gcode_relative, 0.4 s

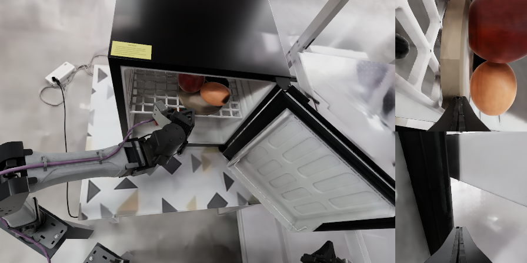R 378 -676 193, 99 -14 -3, -14 -99 -3, 0. L 475 -91 293, 99 -1 -16, 16 0 99, 0. Camera 115 -163 871, 48 4 -88, 47 -85 22

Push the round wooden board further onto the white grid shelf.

T2 G91 G1 X13.1 Y0.5 Z0.4 A0.0 B-0.1 C-0.1 S0.0
